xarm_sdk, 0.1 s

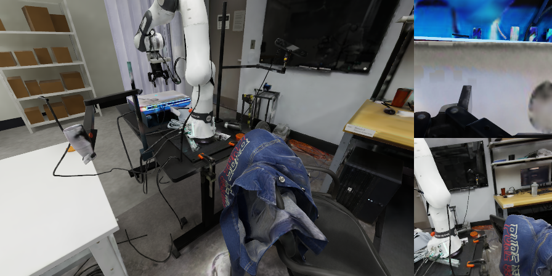R 22 -486 237, -5 24 -97, 100 5 -4, 87. Camera 512 746 529, -51 -70 -49, -81 59 0
arm.set_servo_cartesian([21.9, -486.1, 237.4, -177.6, -13.8, 92.5])
arm.set_gripper_position(843)

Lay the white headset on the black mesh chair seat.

arm.set_servo_cartesian([-16.9, -387.2, 238.9, -177.5, -19.0, 92.4])
arm.set_gripper_position(846)
